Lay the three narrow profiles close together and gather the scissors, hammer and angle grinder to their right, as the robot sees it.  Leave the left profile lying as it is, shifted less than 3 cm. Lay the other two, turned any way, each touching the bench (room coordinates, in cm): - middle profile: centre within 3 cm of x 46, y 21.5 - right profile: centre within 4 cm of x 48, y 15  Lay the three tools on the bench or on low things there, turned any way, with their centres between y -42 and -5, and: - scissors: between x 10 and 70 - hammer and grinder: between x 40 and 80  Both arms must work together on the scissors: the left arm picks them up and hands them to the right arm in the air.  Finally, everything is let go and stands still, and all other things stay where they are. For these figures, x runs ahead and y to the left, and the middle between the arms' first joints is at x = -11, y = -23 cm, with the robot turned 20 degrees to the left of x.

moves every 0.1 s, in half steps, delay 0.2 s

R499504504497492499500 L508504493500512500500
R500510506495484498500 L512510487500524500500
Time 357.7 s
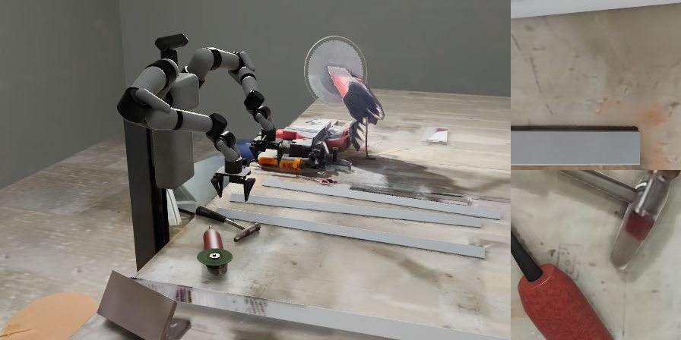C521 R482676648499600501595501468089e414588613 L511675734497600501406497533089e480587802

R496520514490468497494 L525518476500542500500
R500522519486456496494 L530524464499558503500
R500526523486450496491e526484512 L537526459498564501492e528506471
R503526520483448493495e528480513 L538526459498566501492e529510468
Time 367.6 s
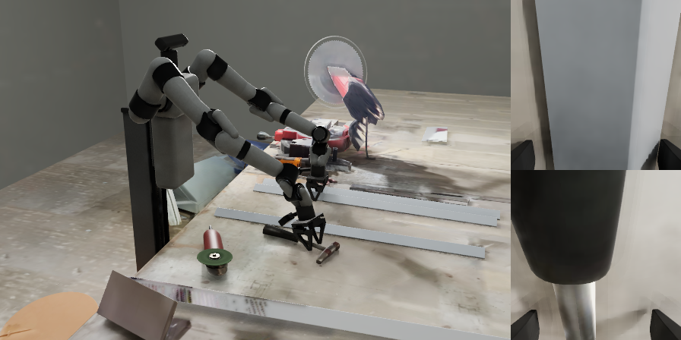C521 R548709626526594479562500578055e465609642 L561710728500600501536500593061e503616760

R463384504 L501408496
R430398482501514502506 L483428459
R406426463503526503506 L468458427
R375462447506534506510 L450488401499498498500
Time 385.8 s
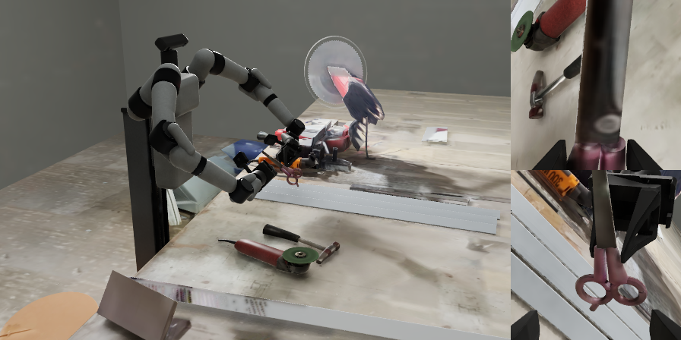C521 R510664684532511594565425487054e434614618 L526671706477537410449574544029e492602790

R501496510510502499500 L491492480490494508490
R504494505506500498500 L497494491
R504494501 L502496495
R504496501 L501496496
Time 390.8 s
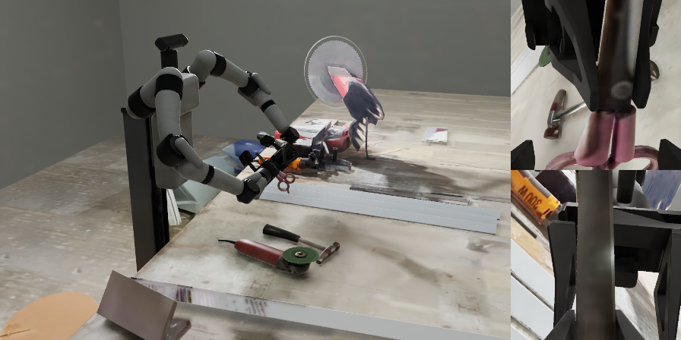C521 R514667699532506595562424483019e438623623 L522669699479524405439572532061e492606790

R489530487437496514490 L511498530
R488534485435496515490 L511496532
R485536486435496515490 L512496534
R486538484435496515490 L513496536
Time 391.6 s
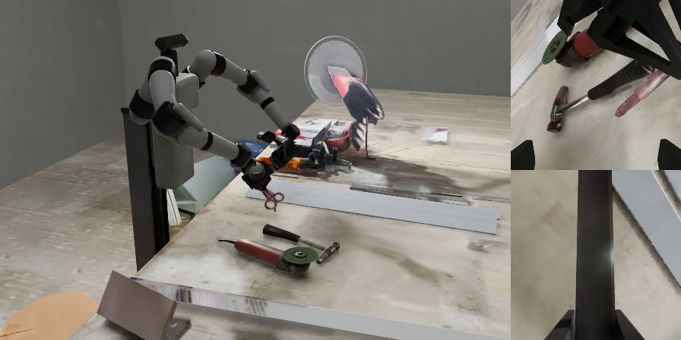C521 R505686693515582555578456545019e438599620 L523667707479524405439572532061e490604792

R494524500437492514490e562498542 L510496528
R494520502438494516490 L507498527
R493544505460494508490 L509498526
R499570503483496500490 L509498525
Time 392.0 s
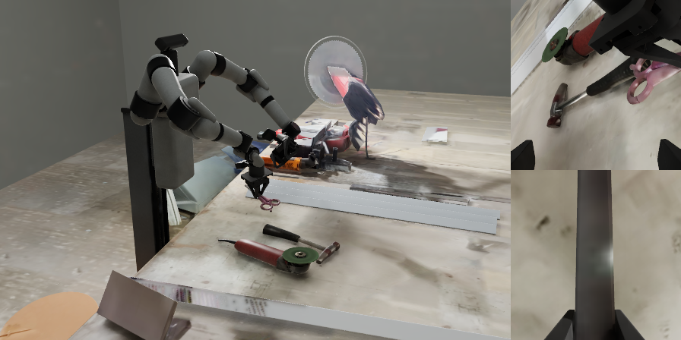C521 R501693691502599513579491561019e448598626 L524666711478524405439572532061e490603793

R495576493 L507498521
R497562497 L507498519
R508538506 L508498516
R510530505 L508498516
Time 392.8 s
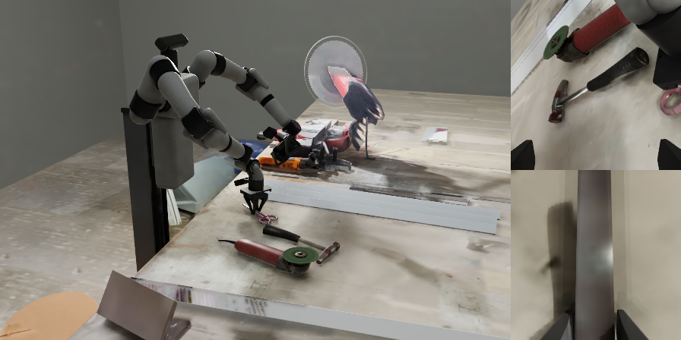C521 R500710691499600499577501563031e456606633 L525665715479524405439572532061e489602794

R506500500 L503500508
R506500500 L503500508
R506500500 L503502509
R506500500 L505502509
R506500498 L503500509
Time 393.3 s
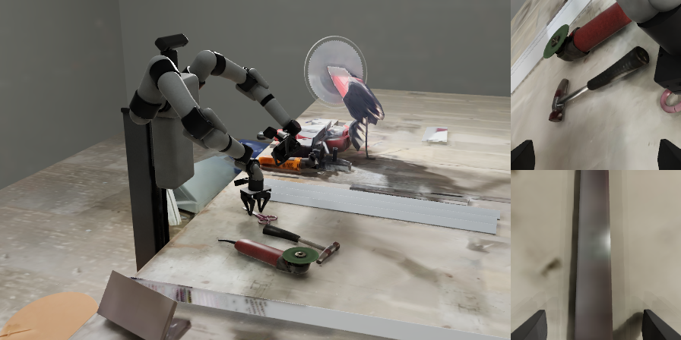C521 R500710691499600500577501563047e456606633 L525665715479524405439572532061e489602794

R504500499 L503500508
L503500509
L505502509
L503502509
L503500508
L503500508
L503502509
L503500508
L503500508
L505502509
L503502509
L503500508
R500476500 L503500508
R500452500 L503502508
R501418497 L503502509
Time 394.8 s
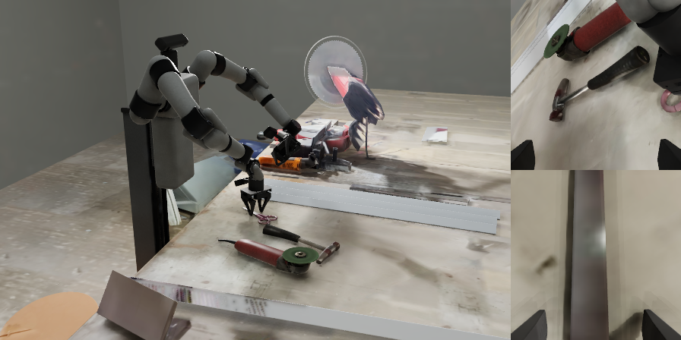C521 R500709692500600500577500564047e456605633 L525665715479524405439572532061e489602794

R505398490 L503502509
R504412488 L503502508
R500438489 L503500508
R497472491 L503502509
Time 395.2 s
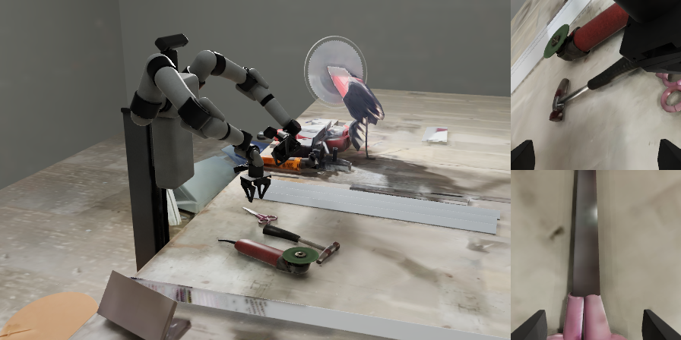C521 R500694693500600501576499565047e454597631 L525665715479524405439572532061e489602794

R495490493 L503502509
R497496497 L503500508
R496496495 L503500508
R496496495 L503502509
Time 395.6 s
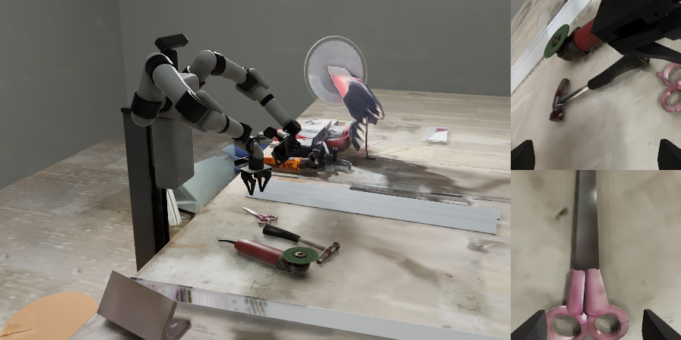C521 R500689692501600501577499564047e453593630 L525665715479524405439572532061e489602794

R497498497 L503502509
R497498497 L503500508
R497498497 L503500508
R499498496 L503500508
R497498497 L503502509
L503502509
L503502508
L503500508
L503502508
L503502509
L503502509
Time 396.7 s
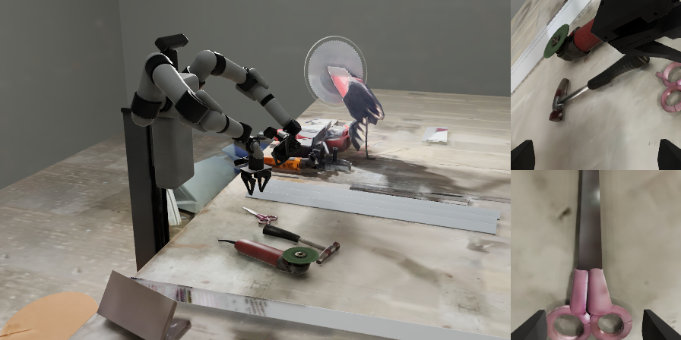C521 R500689692500600500577500564047e453593630 L525665715479524405439572532061e489602794

L503502508
L503502508
L503502508
L503502508
L503502508
L503500508
L502500506
hold
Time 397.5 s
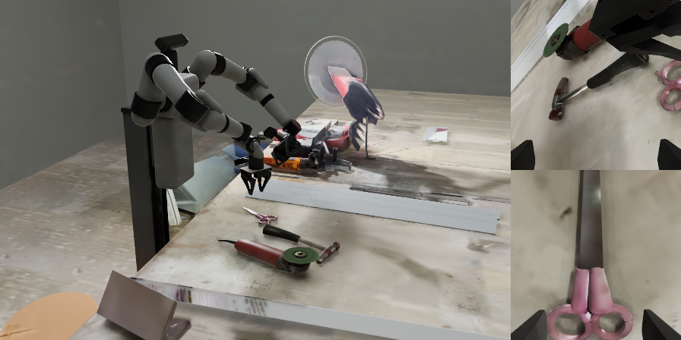C521 R500689692500600500577500564047e452593630 L525665715479525405439572532061e489602794

hold
hold
hold
hold
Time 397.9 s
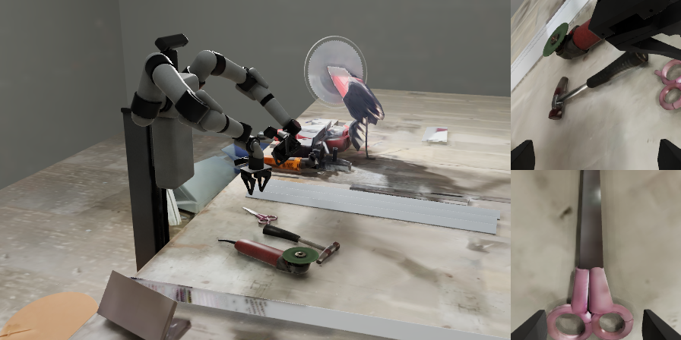C521 R500689692500600500577500564047e452593630 L525665716479525405439572532061e489602795

done
